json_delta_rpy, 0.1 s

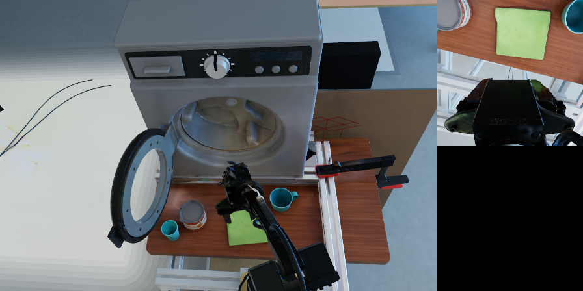R 148 72 156, -6 3 -100, 25 -97 -5, 42. Camera -202 -3 918, 57 15 -81, 9 -99 -12

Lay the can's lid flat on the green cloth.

{"arm": {"position": {"x": 2.9, "y": 11.3, "z": -6.7}, "rotation": {"roll": 0.3, "pitch": -0.6, "yaw": 8.0}, "grip": 0.62}}
